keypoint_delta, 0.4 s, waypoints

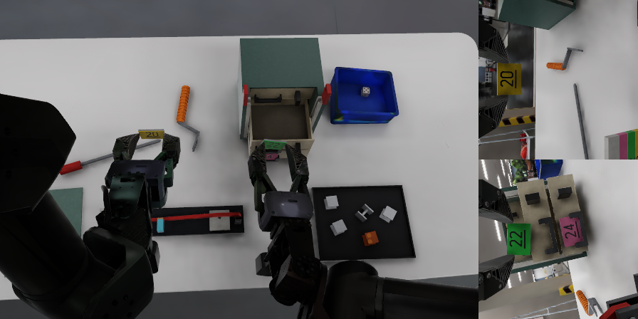R 94 733 331, -6 24 97, -98 -19 -1, 43. L -127 690 328, -2 55 83, -100 1 -3, 43. Camera 858, 3 92 38, 100 -4 0

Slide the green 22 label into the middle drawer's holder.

R497509503486489502507493500 L500500500511500500489500500
